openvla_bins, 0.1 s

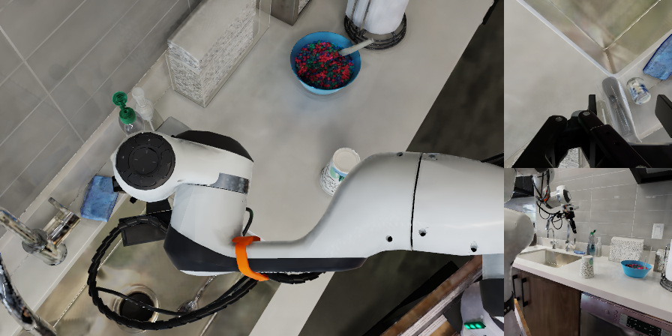R -175 27 901, -15 11 98, -98 14 -16, 61. Camera 1062, 0 -39 -92

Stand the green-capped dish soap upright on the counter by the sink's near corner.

125 117 126 133 123 118 176
